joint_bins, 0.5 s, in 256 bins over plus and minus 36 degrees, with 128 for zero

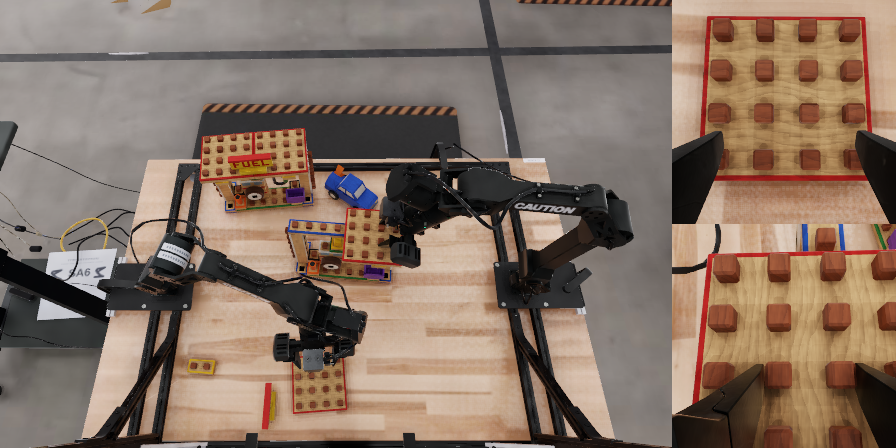R joints -8 85 82 -53 -2 -2, 47 -87 254, 4 56 -83, 100 -9 -1, 47. L joints -17 121 87 -45 27 67, -197 65 64, -47 -3 -88, -7 100 0, 70. Camera -296 6 1050, 42 1 -91, 0 -100 -1

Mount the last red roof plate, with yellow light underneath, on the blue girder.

128 129 129 127 128 128 166 128 128 128 128 128 128 224
